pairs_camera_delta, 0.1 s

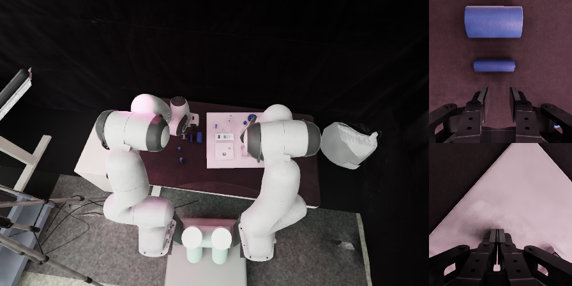R 281 45 1320, -2 47 88, -72 61 -34, 1. L -171 -43 1333, -1 46 89, 2 89 -46, 24. Camera 1209, 2 -47 -88

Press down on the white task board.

R: position x=-1 y=+5 z=+1 rotation rx=-0.2 ry=+0.1 rz=-0.2 grip=-1 | L: position x=+2 y=-3 z=+4 rotation rx=+0.1 ry=-0.6 rz=-0.1 grip=+1
